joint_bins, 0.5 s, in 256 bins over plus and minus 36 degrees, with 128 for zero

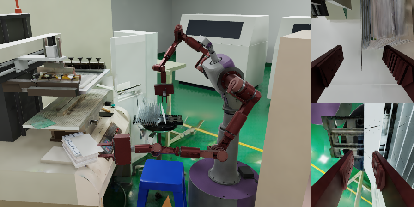R joints 63 48 -58 -108 111 56 -38, 333 -430 22, -6 0 -100, 99 -11 -6, 26. L joints 28 79 -77 -64 28 7 46, 802 489 98, 100 -2 0, 0 1 -100, 56. Camera 651 1776 822, -10 -93 -34, -99 11 0

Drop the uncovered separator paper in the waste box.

128 128 128 128 128 128 128 71 128 128 128 128 128 128 128 0
